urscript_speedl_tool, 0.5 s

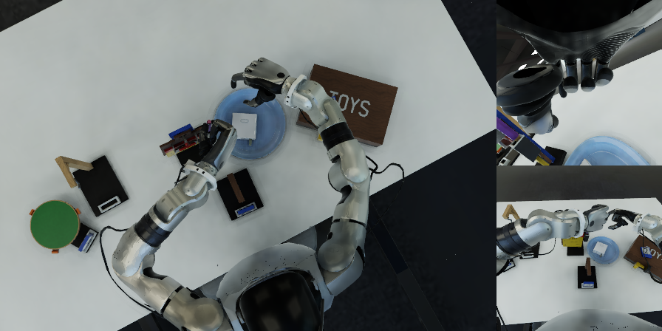R -13 1192 240, -66 66 -36, 59 15 -79, 34, tips -7 -68 137, -7 -115 135, 5 -76 88, 19 -80 86, 30 -85 75. L -79 1123 162, -44 49 76, 89 11 45, 9, tips 0 84 131, -2 106 131, 7 79 84, 22 81 85, 36 82 77. Camera 1339, 0 100 7, 100 0 0

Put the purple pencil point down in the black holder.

speedl(in_tool([0.000, 0.000, 0.000, 0.00, 0.00, 0.00]), a=5) # right
rq_move(139) # right
set_thumb([0.000, 0.000, 0.000]) # right
set_index([0.000, 0.000, 0.000]) # right
set_middle([0.000, 0.000, 0.000]) # right
set_ring([0.000, 0.000, 0.000]) # right
set_little([0.000, 0.000, 0.000]) # right
speedl(in_tool([-0.023, 0.005, 0.014, 0.00, 0.00, 0.00]), a=5) # left
rq_move(255) # left
set_thumb([0.000, 0.000, 0.000]) # left
set_index([0.000, 0.000, 0.000]) # left
set_middle([0.000, 0.000, 0.000]) # left
set_ring([0.000, 0.000, 0.000]) # left
set_little([0.000, 0.000, 0.000]) # left
